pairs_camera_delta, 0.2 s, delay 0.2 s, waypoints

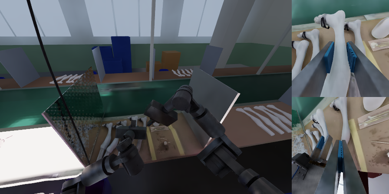R 20 156 580, -44 59 68, 87 48 14, 0. L -68 193 623, 1 12 99, 100 4 -2, 22. Base. Camera 585, 1 -82 -57

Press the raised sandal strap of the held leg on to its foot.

R: position x=-22 y=-2 z=+4 rotation rx=-0.8 ry=-1.1 rz=+2.5 | L: position x=+0 y=+10 z=-19 rotation rx=-0.3 ry=+3.6 rz=+4.0 grip=-22 | base forward=+0 left=+0 turn_left=+0.0
